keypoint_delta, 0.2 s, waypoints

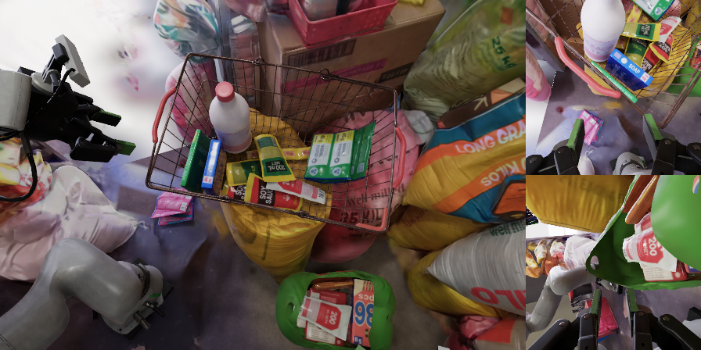R 227 776 -88, -70 44 56, 39 90 -22, 32. L -251 444 287, 50 82 28, 53 -4 -85, 69. Camera 1122, 0 91 42, 100 0 0

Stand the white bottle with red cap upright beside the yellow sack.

R504500499498496501501504498 L533477497494504524493492513
